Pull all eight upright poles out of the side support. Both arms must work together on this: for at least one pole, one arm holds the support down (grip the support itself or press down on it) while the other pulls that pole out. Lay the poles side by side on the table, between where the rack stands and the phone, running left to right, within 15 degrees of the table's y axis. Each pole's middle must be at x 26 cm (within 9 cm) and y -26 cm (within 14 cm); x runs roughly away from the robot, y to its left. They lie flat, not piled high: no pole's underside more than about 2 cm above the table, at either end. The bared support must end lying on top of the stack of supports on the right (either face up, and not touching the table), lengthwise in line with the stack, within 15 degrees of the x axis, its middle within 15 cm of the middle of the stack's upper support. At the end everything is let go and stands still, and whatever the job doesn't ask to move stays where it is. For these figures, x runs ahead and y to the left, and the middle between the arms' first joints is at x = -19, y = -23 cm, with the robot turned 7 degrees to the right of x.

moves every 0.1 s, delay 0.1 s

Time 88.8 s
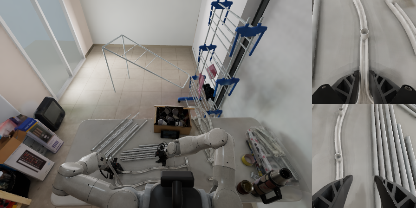C547 R500786355441581502489490599039e587673344 L437797345553585497494500400015e402677300

R490512399487498517500e521534494
R496502451493500507500e510516497
R499499488
R500500500
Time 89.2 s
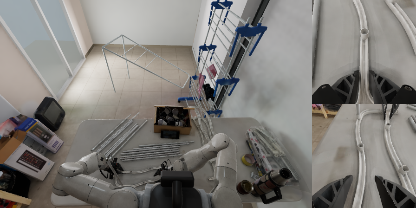C547 R499789330430571491488500599039e592682343 L437797345553585497494500400015e402677300

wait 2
R496504500 L500500500500500500516
R492508500 L500500500500500500516
R490511499 L500500500500500500512
R492508499
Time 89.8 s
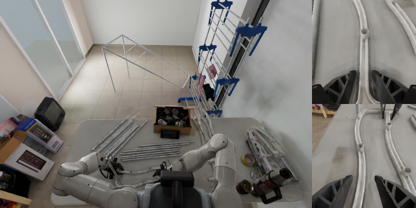C547 R496792330430571492488500599039e590685343 L437797345553585497494500400029e402677300

R493509499500500500490 L500499500
R492511500500500500490
R494508499500500500495
R494505499 L498494500
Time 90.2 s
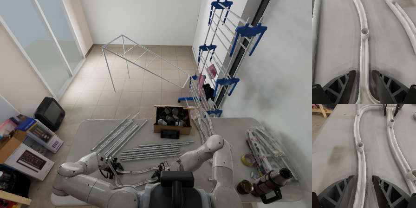C547 R494795329430571492488500599030e587688344 L437797345553585497494500400029e402677299

R494505500 L495490500
R495505500 L493488502501500500511
R497503500 L493487502500500500511
R498501500499500500470 L494488500503495494506
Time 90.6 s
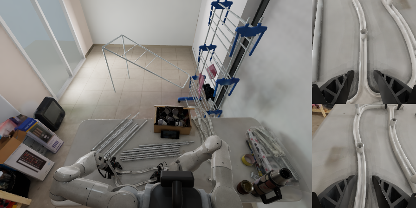C547 R492797329430571492488500599030e586690344 L434793344553585496494499400038e400681290

R499501500500500500470 L493489499506489490500
R499501500500500500485 L492490496505487489500
R500501499500500500486 L493486504507486487500
R500501499500500500486 L490488501507487488500
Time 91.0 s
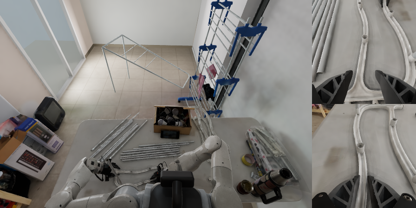C547 R492797329430571491488500599015e586690344 L431788344565575513511508401039e400694270

R500501499500500500486 L490491496506488490500
L494494498503493494500
L494494498503493494500
L493492498504491492500
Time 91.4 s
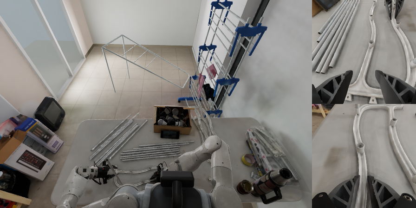C547 R492797329430571492488500599015e586690344 L429784343571565527525513404039e403700260

L493495496503492493500
L494494499503493494500
L494494498503493494500
L494495497503493494500
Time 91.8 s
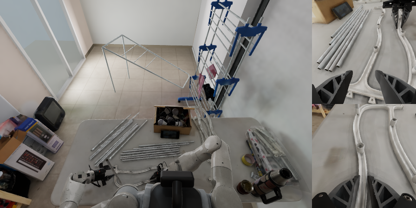C547 R492797329430571492488500599015e586690344 L426782341573556539537514408039e405702254

L495496498503494495500
L495496498502495496500
L495496498502495496500
L496496498502496496500
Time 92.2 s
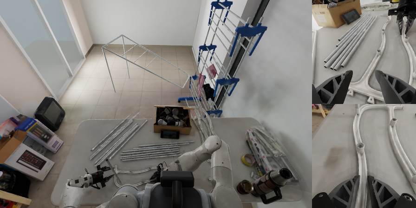C547 R492797329430571492488500599015e586690344 L425780341574549547546515412039e408704251

L496497498502496496500
L496497499502496497500
L496497499502496497500
L496496499502496496500
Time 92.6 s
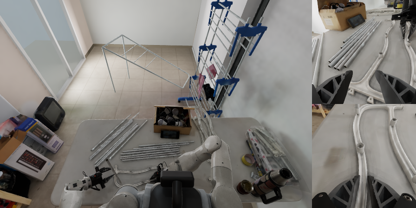C547 R492797329430571492488500599015e586690344 L424778340573544552551515415039e409706248

L496497499501496496500
L497497499502496497500
L497497499502496497500
L496496499502496497500
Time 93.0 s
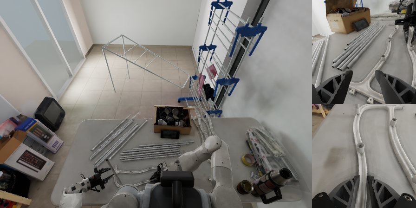C547 R492797329430571492488500599015e586690344 L423777340572539557557514419039e411707246

L496496499502496497500
L497497499501497497500
L498499499
hold
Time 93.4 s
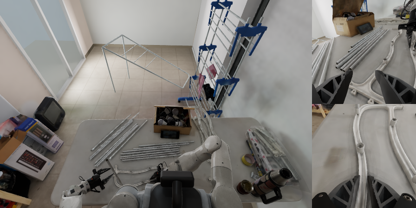C547 R492797329430571492488500599015e586690344 L422776339571535561560513421039e412708245

hold
hold
hold
R500500500
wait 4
L503500496501499498500e504502495
L510499485502496494500e512505483
L518496472502493489500e524508469
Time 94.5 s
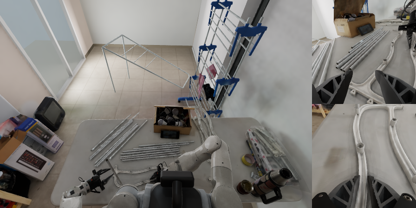C547 R492797329430571492488500599015e586690344 L423776337571531564563512424039e416709241

L523492463503490486500e535508458
L524486460505487486500e544505454
L523481459507486487500e551500454
L519477463507485489500e553496460
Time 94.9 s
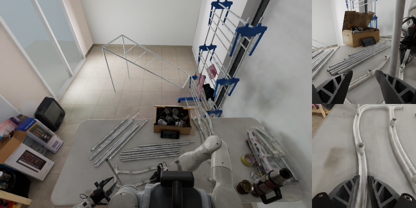C547 R492797329430571492488500599015e586690344 L433771320562511578578503437039e432711225

L514477469506486491500e549493468
L510480476505489494500e539492478
L505487486503494498500e524494488
L502494495e509497496
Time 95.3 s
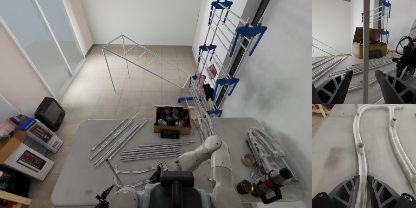C547 R492797329430571492488500599015e586690344 L438764310549500587587499451039e449709215

L500498500
hold
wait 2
L503499505500500500493
L506499510500500500493
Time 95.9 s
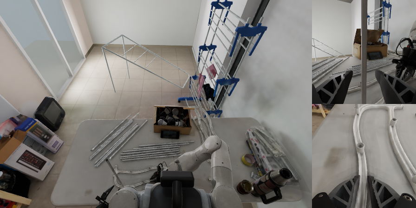C547 R492797329430571492488500599015e586690344 L438763311549500587587500451037e450709215

L508499512500500500495
L508499512
L506499510
L506499509500500499493
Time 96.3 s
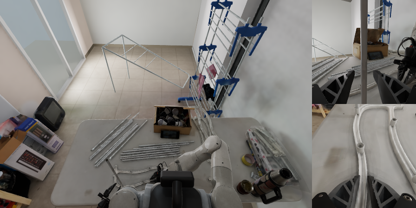C547 R492797329430571491488500599015e585690344 L441763315549501587587500451032e451710215

L506500509500500499494
L505500509
L504499507
L504499506e506506501
